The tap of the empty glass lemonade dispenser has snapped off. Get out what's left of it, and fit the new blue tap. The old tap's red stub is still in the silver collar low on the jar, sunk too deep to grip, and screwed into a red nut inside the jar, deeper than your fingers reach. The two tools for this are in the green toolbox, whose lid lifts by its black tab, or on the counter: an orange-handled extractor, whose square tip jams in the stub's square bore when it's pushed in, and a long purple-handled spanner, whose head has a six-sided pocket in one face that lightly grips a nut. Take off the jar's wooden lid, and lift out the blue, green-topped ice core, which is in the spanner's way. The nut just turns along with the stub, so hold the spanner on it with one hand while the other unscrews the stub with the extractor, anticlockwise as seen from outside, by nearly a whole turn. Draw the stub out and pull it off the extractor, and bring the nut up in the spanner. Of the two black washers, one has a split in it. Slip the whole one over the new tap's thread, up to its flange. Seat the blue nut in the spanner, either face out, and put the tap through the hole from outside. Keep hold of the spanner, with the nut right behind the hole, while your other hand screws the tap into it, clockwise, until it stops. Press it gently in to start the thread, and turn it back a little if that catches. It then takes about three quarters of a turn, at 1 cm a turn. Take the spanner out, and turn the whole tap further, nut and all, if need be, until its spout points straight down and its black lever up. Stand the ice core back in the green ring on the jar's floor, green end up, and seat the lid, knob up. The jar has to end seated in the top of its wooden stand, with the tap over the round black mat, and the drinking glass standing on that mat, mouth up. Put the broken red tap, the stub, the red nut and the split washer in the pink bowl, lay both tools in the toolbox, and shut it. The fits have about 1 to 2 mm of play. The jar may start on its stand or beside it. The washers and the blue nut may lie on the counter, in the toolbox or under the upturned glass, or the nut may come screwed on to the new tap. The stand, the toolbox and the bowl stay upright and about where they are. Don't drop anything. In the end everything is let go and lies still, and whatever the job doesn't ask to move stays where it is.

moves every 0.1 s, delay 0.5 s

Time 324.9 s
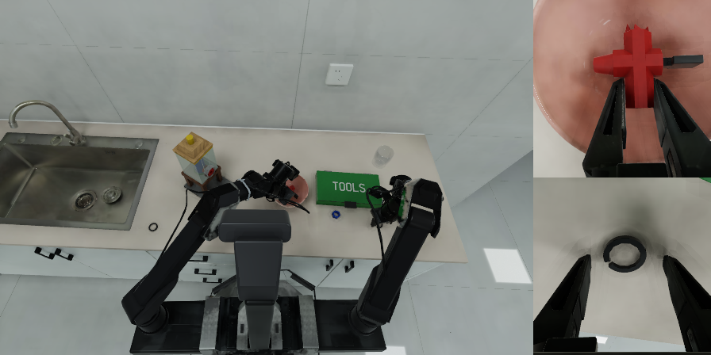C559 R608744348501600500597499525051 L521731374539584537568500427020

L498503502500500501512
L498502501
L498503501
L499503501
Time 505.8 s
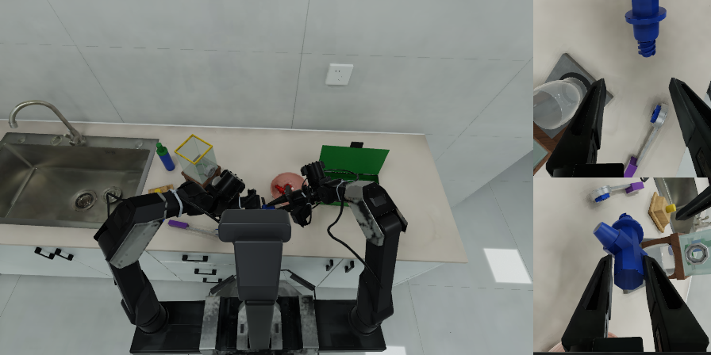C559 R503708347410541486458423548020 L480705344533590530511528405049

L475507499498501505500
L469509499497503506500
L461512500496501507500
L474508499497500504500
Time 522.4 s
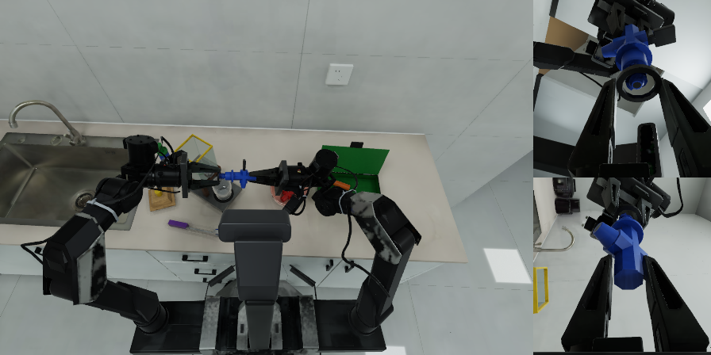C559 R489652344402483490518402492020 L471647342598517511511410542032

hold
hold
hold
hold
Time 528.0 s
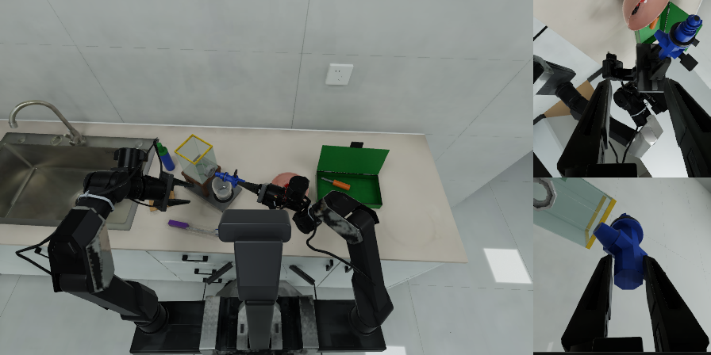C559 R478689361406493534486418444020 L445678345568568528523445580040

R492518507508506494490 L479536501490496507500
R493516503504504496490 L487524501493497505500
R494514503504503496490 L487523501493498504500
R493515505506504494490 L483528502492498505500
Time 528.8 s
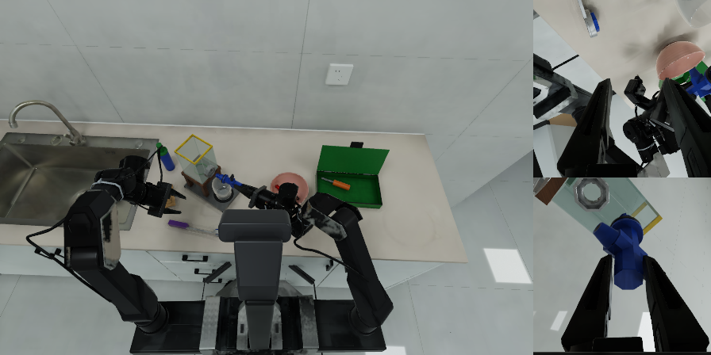C559 R475701366412499547467431436020 L434699346554583517524466591040

R492509504505503497490 L481532502490499506500
R493507502503501498490 L487524502493499503500
R493505501 L489519502495499502500
R494502501501500500490 L489517502495499503500
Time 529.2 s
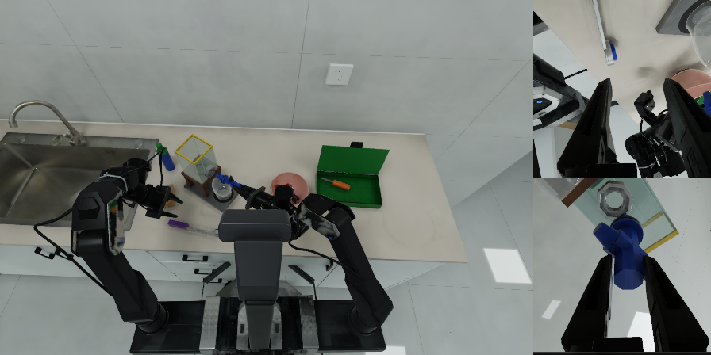C559 R473707369415502552458438434020 L428709347547588510525477594040

R494500501 L489517501495499503500
R495499501502500501490 L491514501496500502500
R495500500 L492511501497500501500
R496501500 L494509501497500501500
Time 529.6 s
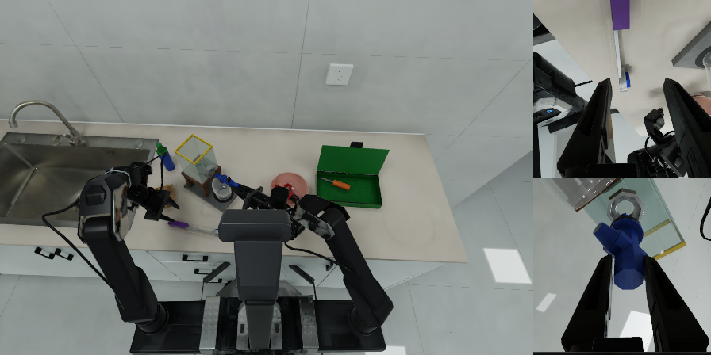C559 R471711371417503555453443433020 L422720347542591500525489596040

R496500500 L494507501
R497499500 L495507502498500501500
R497500499 L494507501
R496500499 L494507501498499501500
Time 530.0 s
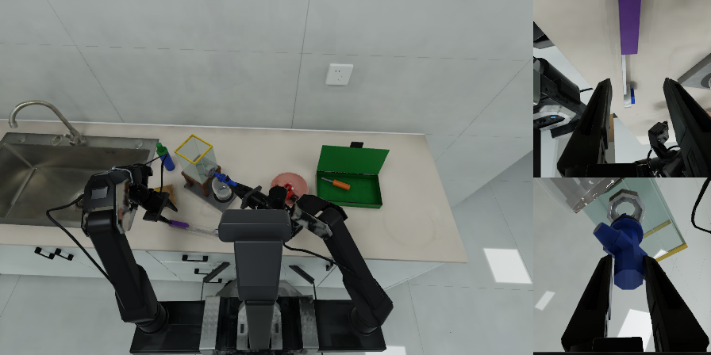C559 R470710372417501556454444432020 L419725347539592495525495597040

R497499499 L495505500
R497499499 L498502500
R498499499
R498499499
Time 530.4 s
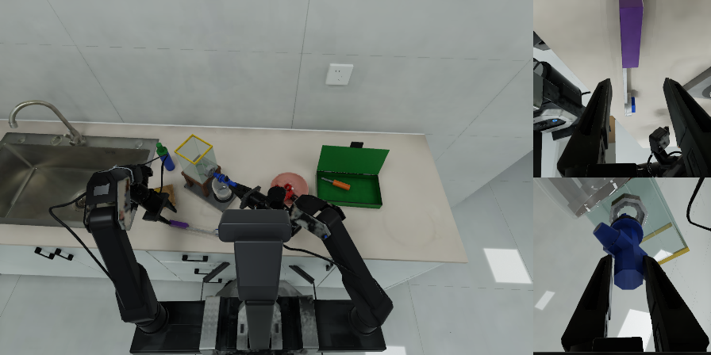C559 R470711372417501556454444432020 L417728348538592493525498597040

R498499498
R499499498
hold
hold
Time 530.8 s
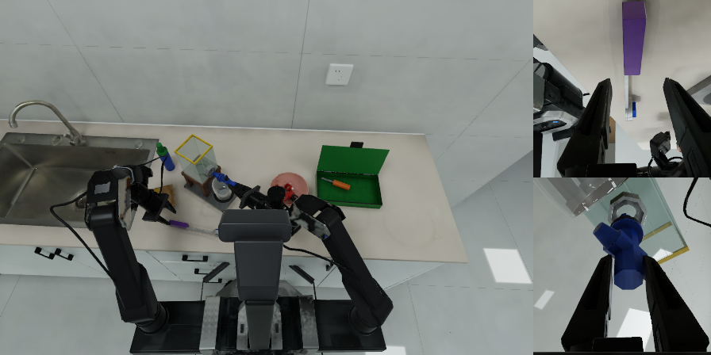C559 R469711373417501556454444432020 L417729348537592491524499597040

hold
hold
R496500501501501500490 L501511500
R494500503 L502520499499499500500
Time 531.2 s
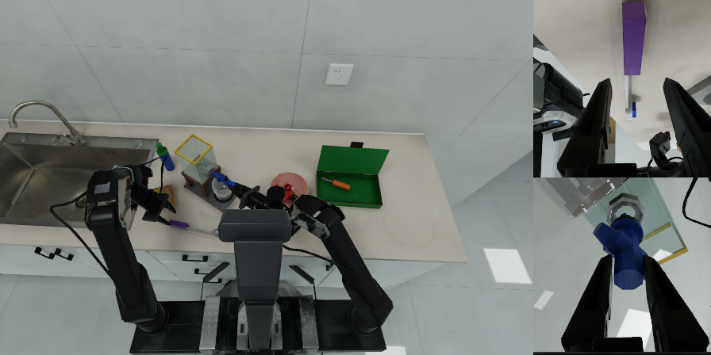C559 R469711372417501555454444431020 L416729348537592491524499597040

R494500503 L502517497
R498501502 L503516497
L502516499
L502516499500499500500
L503512498
L503509499
L503509499
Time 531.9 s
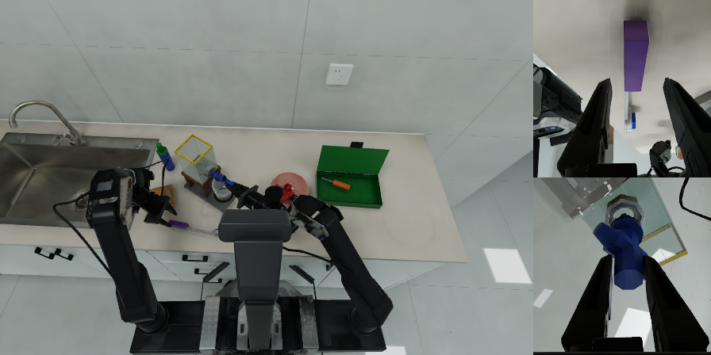C559 R467711373417500556453444431020 L416734348537592492523500597040

L503509499
L503509499
L503509499
L503508499
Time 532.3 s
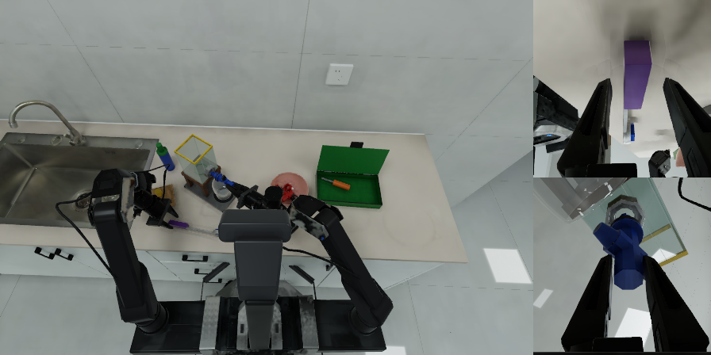C559 R467711373417500556453444431020 L416739348537593493522499598040

L502505499
L502502500
hold
hold
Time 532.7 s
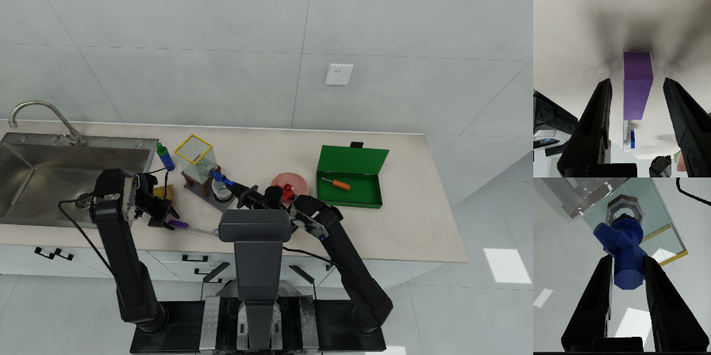C559 R467711373417500556453444431020 L416742348537593493522499598040

hold
hold
hold
hold
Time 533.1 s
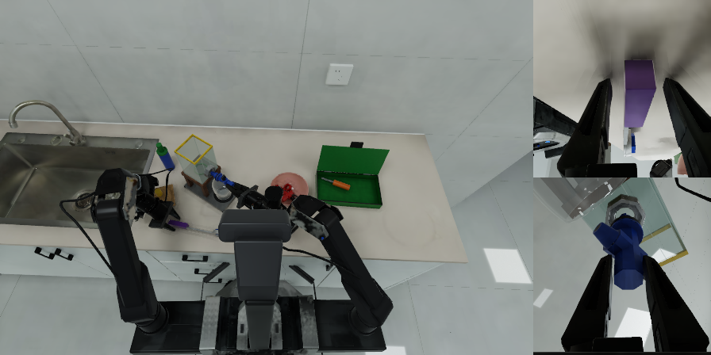C559 R467711373417500556453444431020 L417744348537593492522499598040

hold
L500500500500500500460
L500500500500500500460
L500500500500500500474
L500500500500500500483
L500500500500500500483
L500500500500500500483
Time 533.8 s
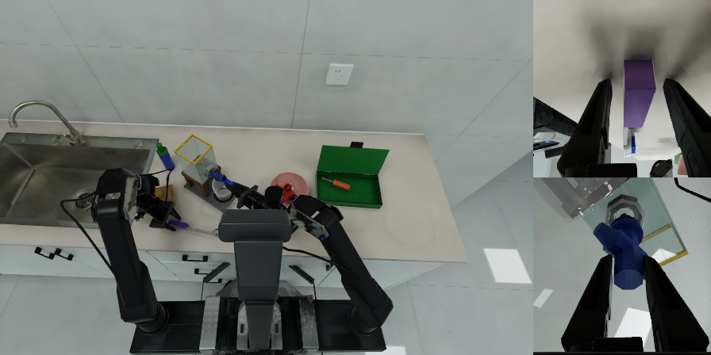C559 R467711373417500556453444431020 L417744348537593492522499598033

L499489500
L499477501
L499461501501500499490
L500451503
L500466502
L500485502
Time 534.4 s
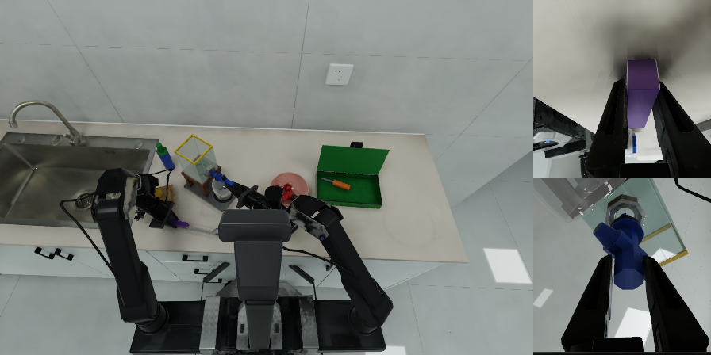C559 R467711373417500556453444431020 L417744348537593492522500598018

L499497500
hold
hold
hold
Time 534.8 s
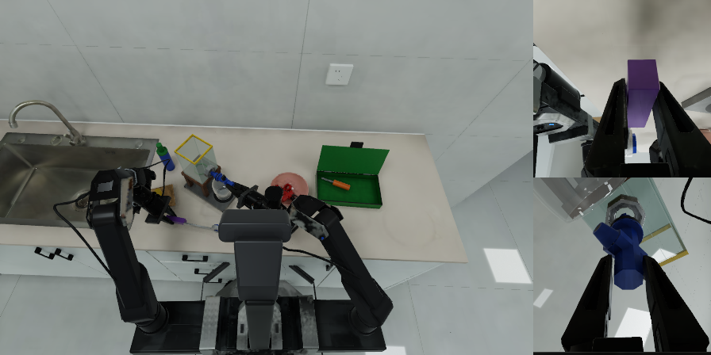C559 R467711373417500556453444431020 L418729348537593492522499597018

hold
R497500502
R495500503
R495500503
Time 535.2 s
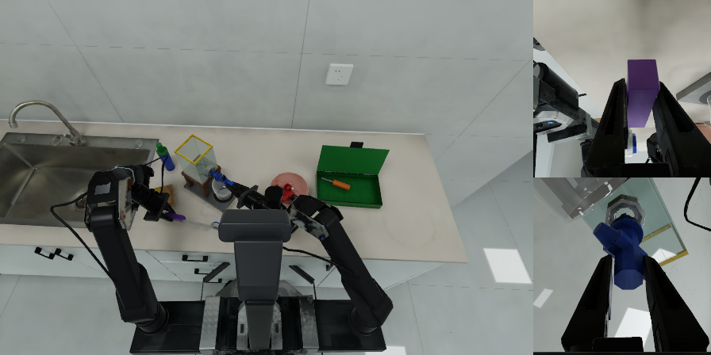C559 R467711373417500556453444431020 L417729348537593493522498597018

R494500503
R493500503501500501490
R494500502
R494500502
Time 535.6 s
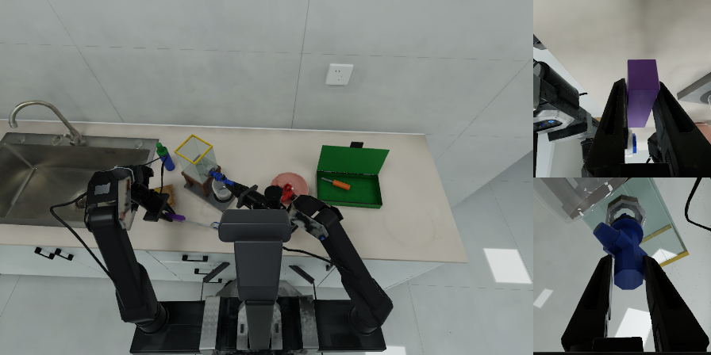C559 R467711374417500556453444431020 L417729348537592493522499597018

R493499502
R493499502
R493500502
R493500502
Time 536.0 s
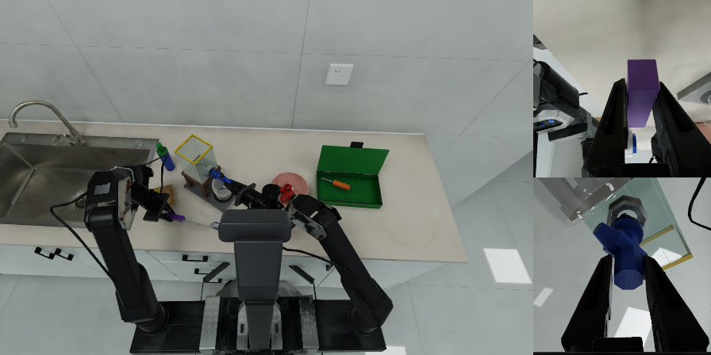C559 R465711375418499557453445431020 L417729348538592493522499597018

R494500502
R494500503
R493499503
R494499503
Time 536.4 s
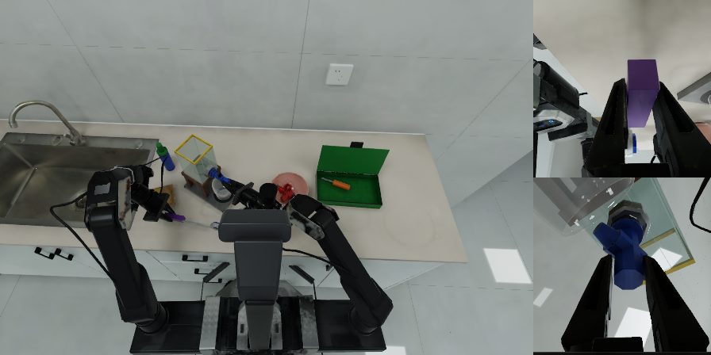C559 R463711376417499556453445431020 L417729348538592493522499597018

R497499501
hold
R500500500
hold
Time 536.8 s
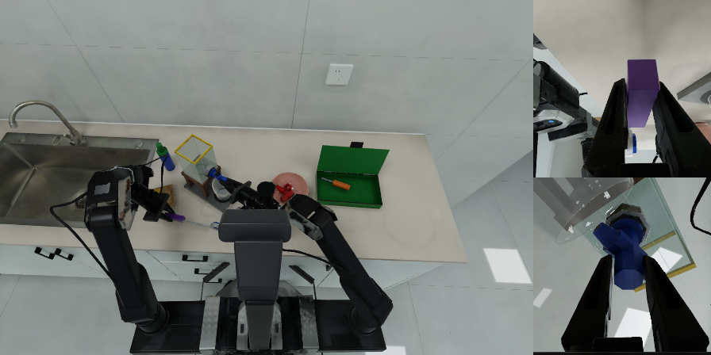C559 R460711378417499556454445431020 L417729348538592493522499597018

R501500499
hold
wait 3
L502494503503502501490
L504488505506504501490
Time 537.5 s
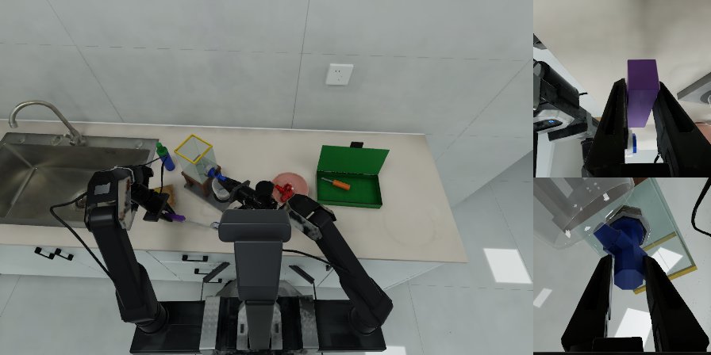C559 R460711378417499556454445431020 L417729348538592493522499597018

L505478509512507501490
L506470513516509501490
L508465516518510502490
L508463517518511502490
L508463517518511503490
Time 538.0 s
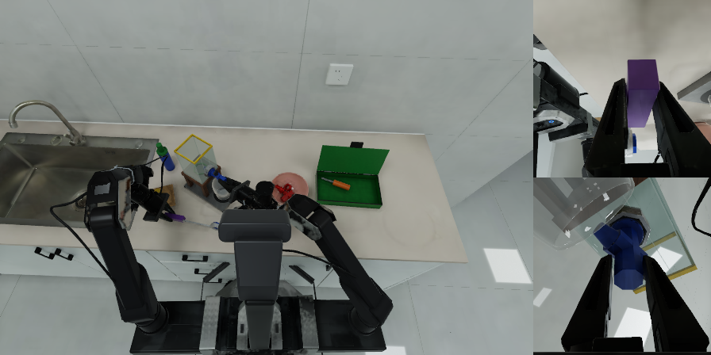C559 R460711378417499556454445431020 L417728348537593493523498597018

L508463516518510503490
L508463515519510503490
L508463515519511503490
L508463516518510503490
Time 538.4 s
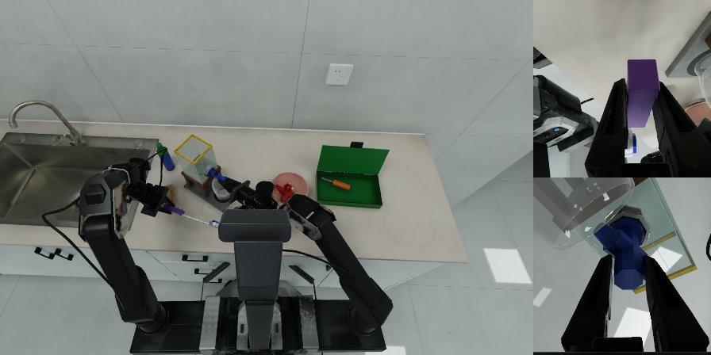C559 R460711378417499556454445431020 L420716353536593509537477590018

L508462517518510503490
L509462517519510504490
L509462516519510504490
L508462516519510504490
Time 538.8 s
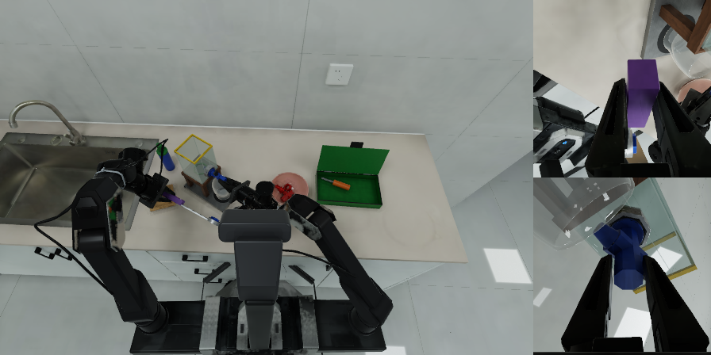C559 R460711378417499556454445431020 L422703358535590525550460577018

L508461516519509504490
L508461516519509505490
L509461516519509505490
L508461516519509505490
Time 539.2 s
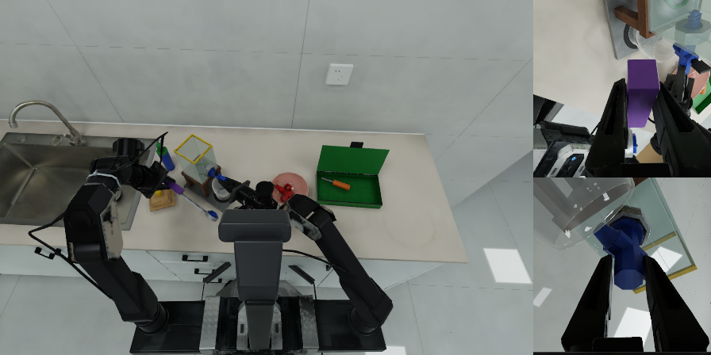C559 R460711378417499556454445431020 L425691363536585538560448561018

L508460516519509505490
L508460515520508505490
L509460515520508505490
L509460515519508505490
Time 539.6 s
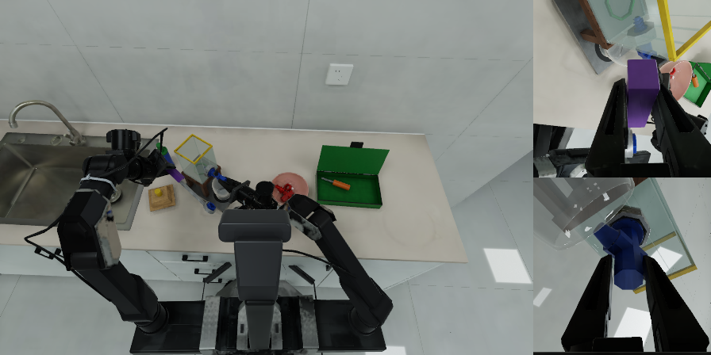C559 R460711378417499556454445431020 L428678368537577552570440539018

L508461516519508506490
L508461517519507506490
L508462516519507505490
L509462517519507506490
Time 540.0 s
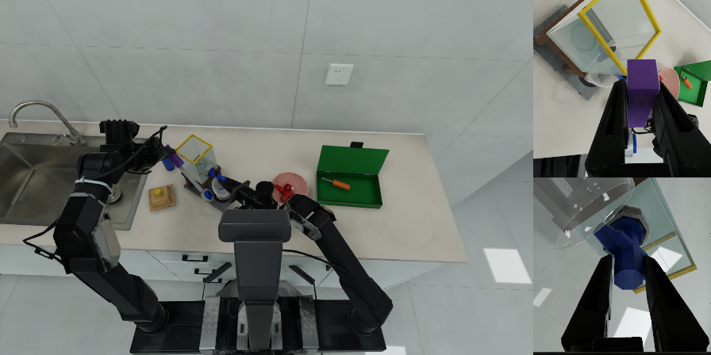C559 R460711378417499556454445431020 L430664374539565565578439515018

L508461517519506506490
L509463517519506507490
L508466516519507508490
L509472515517507509490
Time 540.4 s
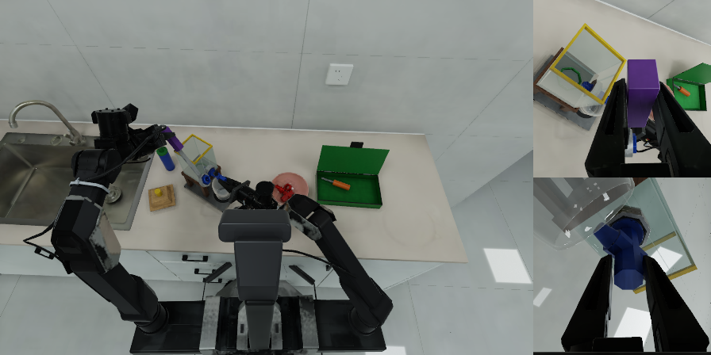C559 R460711378417499556454445431020 L433650379542551575583444492018

L508477514515507511490
L508487513512508513490
L507495512509508514490
L507506512506508515490
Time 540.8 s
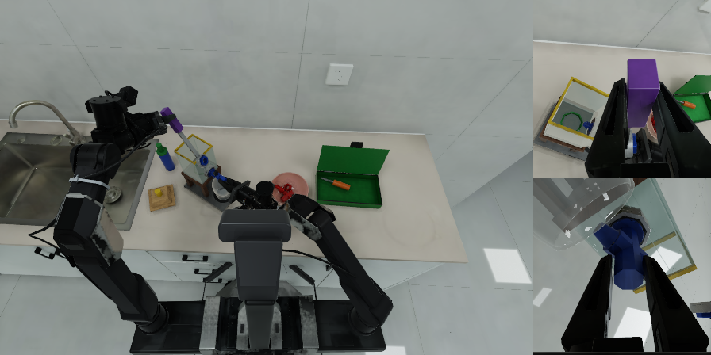C559 R460711378417499556454445431020 L436637385545536581586457471018

L507513512505508516490
L506523508504506511490
L504530504502504506490
L503536499500502503490
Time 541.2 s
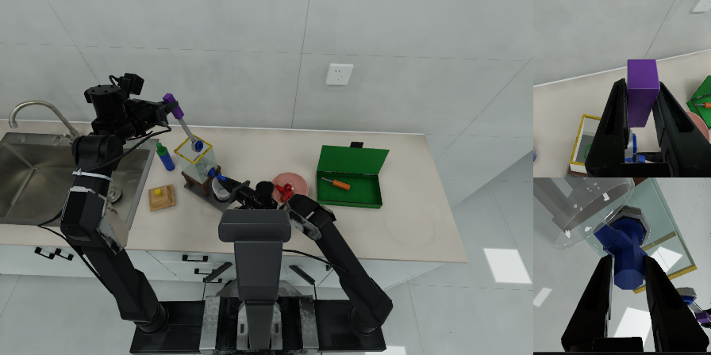C559 R460711378417499556454445431020 L439631391549530582587482454018

L502536500
L502524499
L502524498
L503524497
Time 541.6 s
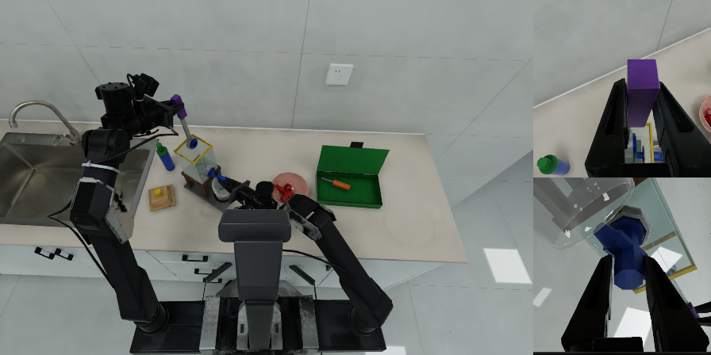C559 R460711378417499556454445431020 L441638394551534579584498447018

L503517497
L503517497
L503513499
L503511498
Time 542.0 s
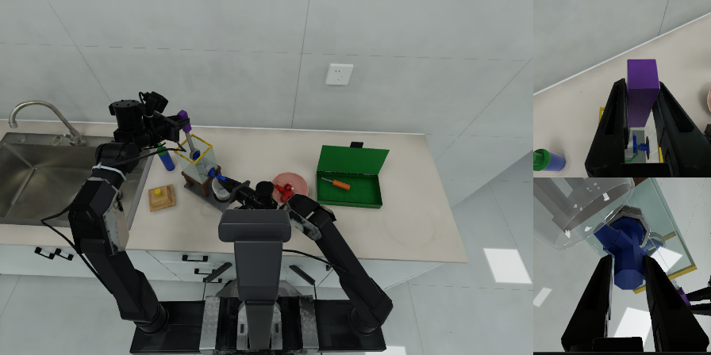C559 R460711378417499556454445431020 L441651395551536578584499445018

L503510499
L502506499
L502504499
L502502500
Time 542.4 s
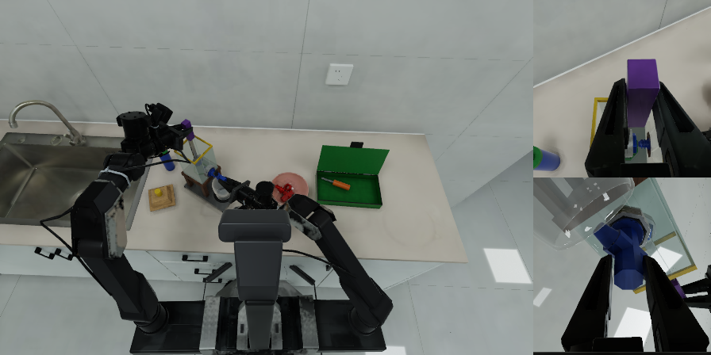C559 R460711378417499556454445431020 L442660394552535578584499445018

L502502500
L502503500
L502503500
L502501500
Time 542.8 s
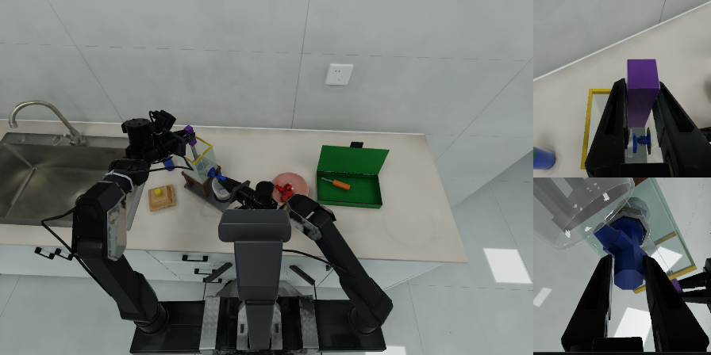C559 R460711378417499556454445431020 L442666393552536578584499445018

L502498501
L501496501
L501496501
L501496501
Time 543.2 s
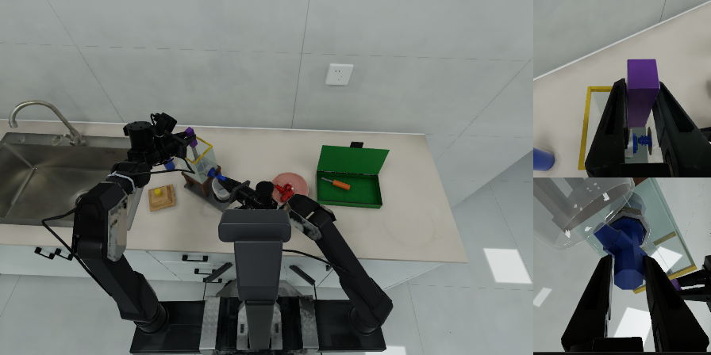C559 R460711378417499556454445431020 L442667393552536578584499445018

L501496501
L501497500
L501498500
hold
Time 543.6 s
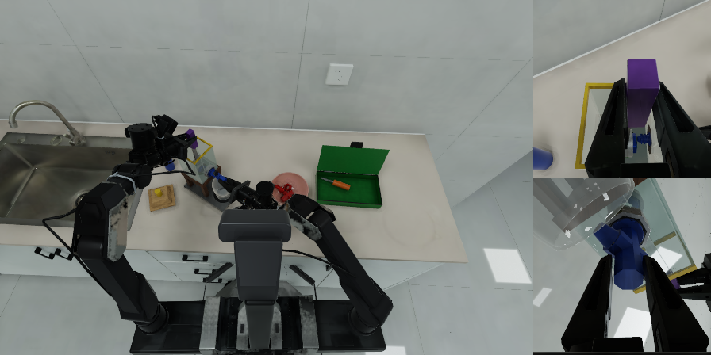C559 R460711378417499556454445431020 L442669393552536578584499445018

hold
hold
hold
hold
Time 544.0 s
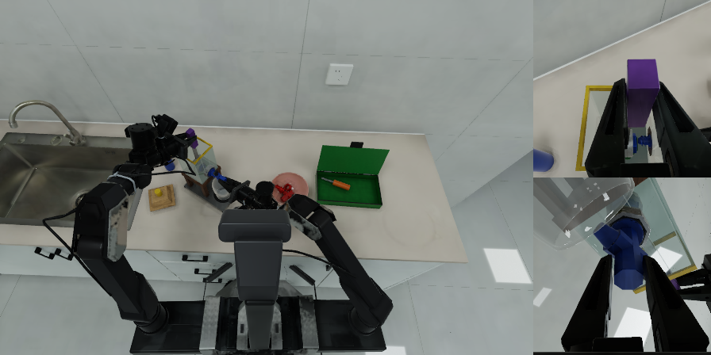C559 R460711378417499556454445431020 L443668393552535578584499445018

hold
L499497500
L498494499501500499490
L500496498
L502499497
L503502498
L504503498
L505502497
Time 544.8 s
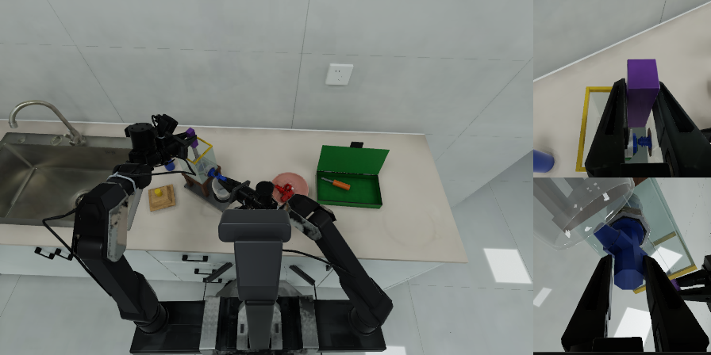C559 R460711378417499556454445431020 L443668393552535578584500445018

L506500496
L505499497
L505499497
L505500496
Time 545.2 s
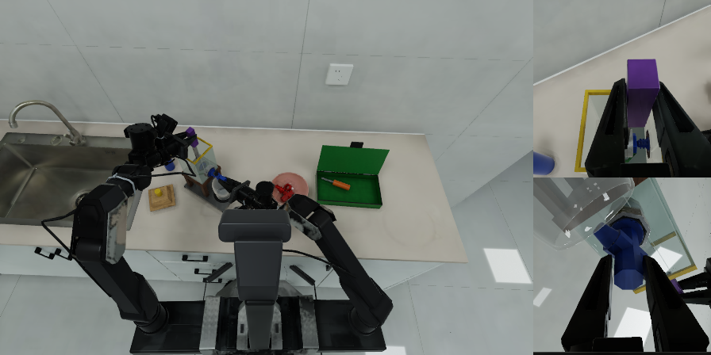C559 R460711378417499556454445431020 L443667392552533579584500445018

L504500497
L502499498
L502500499
L502500499
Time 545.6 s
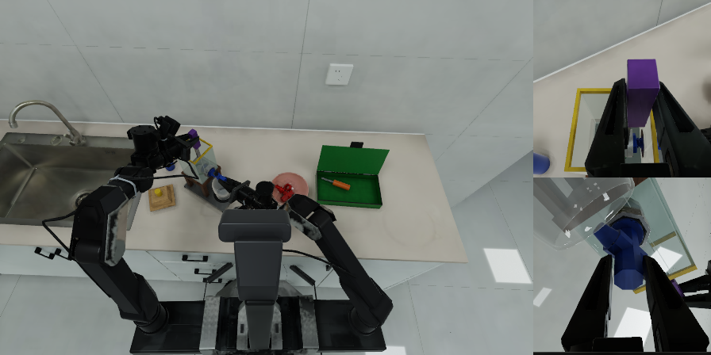C559 R460711378417499556454445431020 L445667391552534579584500445018

hold
hold
hold
hold
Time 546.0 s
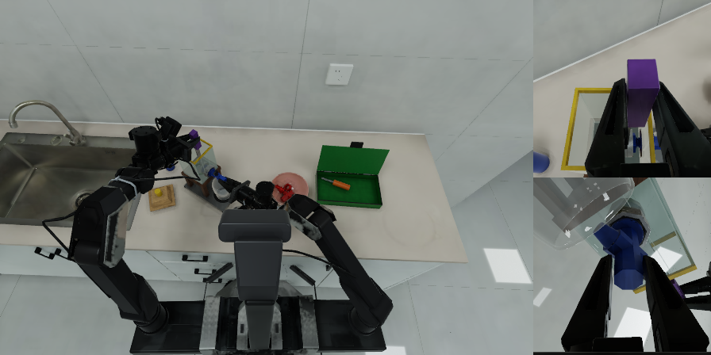C559 R460711378417499556454445431020 L446667391551534579584501446018

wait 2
R501500500481499512490
R500500500462499524490
R500499501456499528490
R500499500457499528490 L501500499
R500500500456500528490
R500500501456500529490 L501500499
R500500501456499529490
R500500501457499528490 L501500499
R500499501457499528490
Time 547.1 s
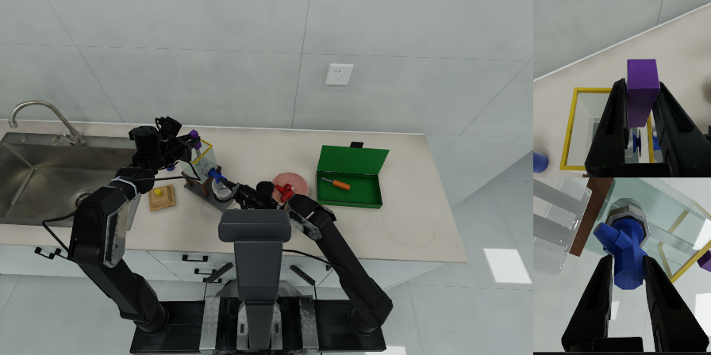C559 R460711378417498556486404476020 L446667390551534579584500446018

R500499501456499528490
R501500501456499528490
R501501501456499528490 L501500499
R500501500456500528490
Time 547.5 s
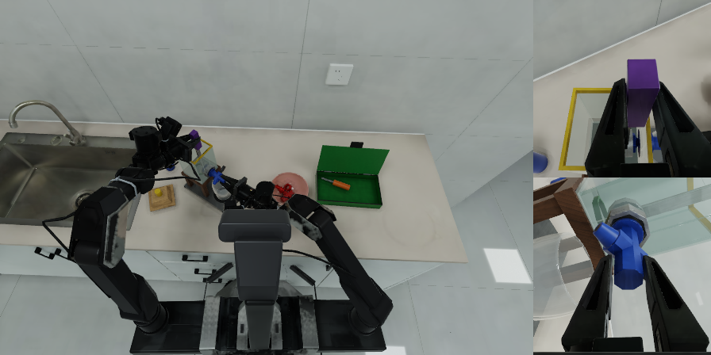C559 R460710378417498556524408532020 L446667390551534579584500446018

R500500500456500529490
R500500500456499529490
R499501500456498528490
R499500500457499528490
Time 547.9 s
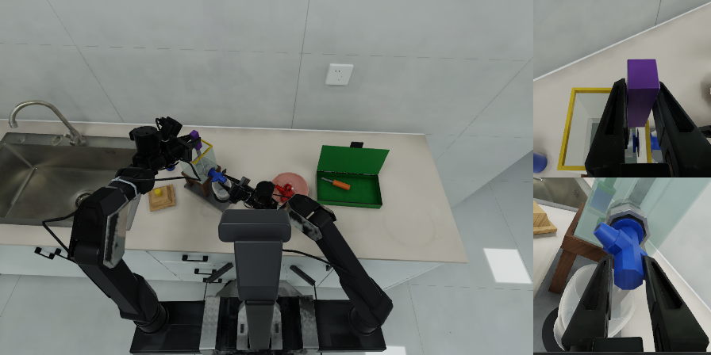C559 R460710378417498556553463576020 L447667390551534579584500445018

R500500501456499528490 L500500500
R500500500456499528490
R500500500457499528490 L500500500
R499501500456499528490 L500500500
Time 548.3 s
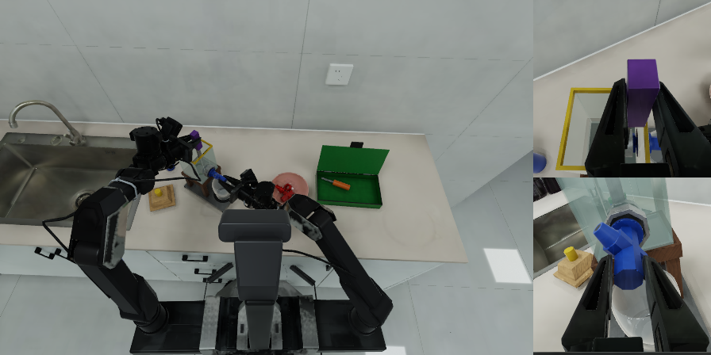C559 R460710378418497557549548573020 L447667390551534579584500445018

R499500500456499529490 L500500499
R500500500457499529490 L500500499
R500500500457499528490
R499500500456499528490 L501500500
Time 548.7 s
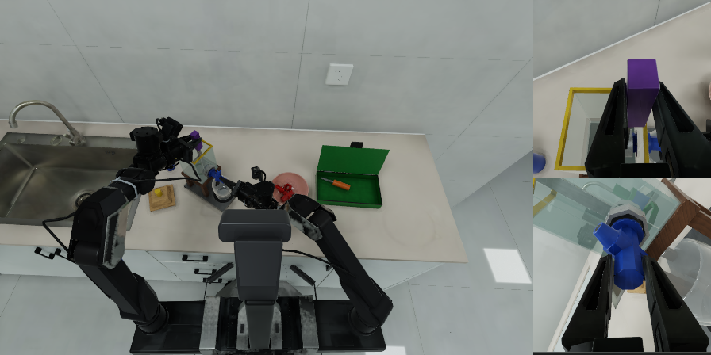C559 R460710378418498557515596525020 L447667390552534579584500445018

R500499500456499529490
R500499500457499529490
R499499500456499529490
R500499501475500516490
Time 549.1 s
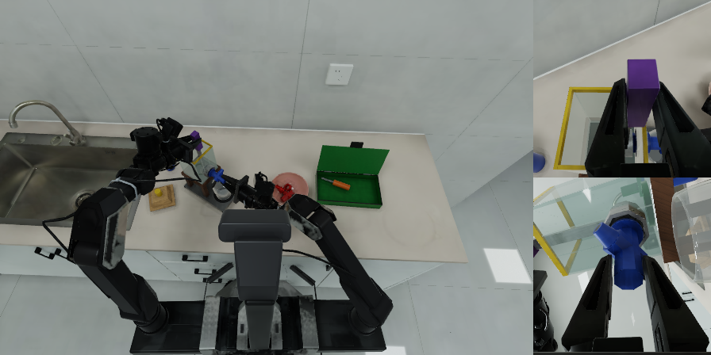C559 R460711378418498557477592470020 L447667389552534579584500445018

R500499500494500504490
hold
hold
R499500500500500500515
